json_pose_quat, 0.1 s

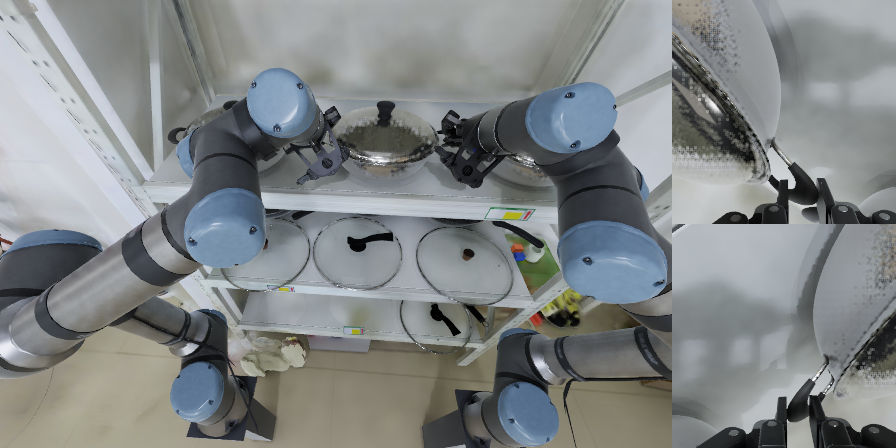R 441 -183 904, 81 9 -59, 28 82 51, 19. L 444 125 902, 79 -1 -61, -33 83 -45, 23. Camera -121 45 1239, 66 4 -75, 6 -100 0
{"right": {"position": [0.441, -0.183, 0.904], "rotation": [0.420, 0.246, 0.856, 0.174], "gripper": 0.019}, "left": {"position": [0.444, 0.125, 0.902], "rotation": [0.420, -0.262, 0.858, -0.137], "gripper": 0.023}}

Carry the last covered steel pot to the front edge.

{"right": {"position": [0.439, -0.182, 0.902], "rotation": [0.420, 0.246, 0.856, 0.175], "gripper": 0.035}, "left": {"position": [0.443, 0.124, 0.901], "gripper": 0.035}}
